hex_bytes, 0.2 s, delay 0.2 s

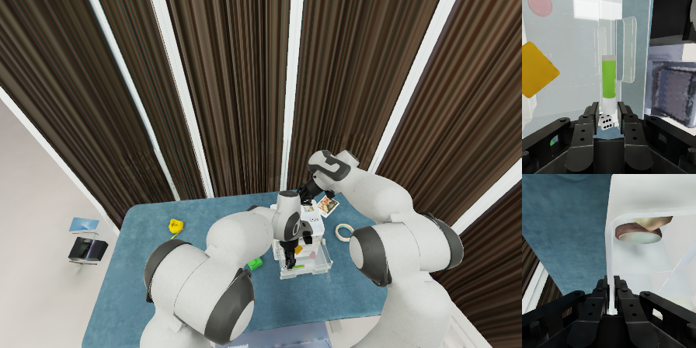R 138 862 663, -62 78 -7, 13 1 -99, 5. L 92 939 409, 3 93 -36, 13 -36 -92, 23. Camera 1103, -2 71 70, 100 2 0

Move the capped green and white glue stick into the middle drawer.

800800800800800800FFF8057BD8049268017FDBA0
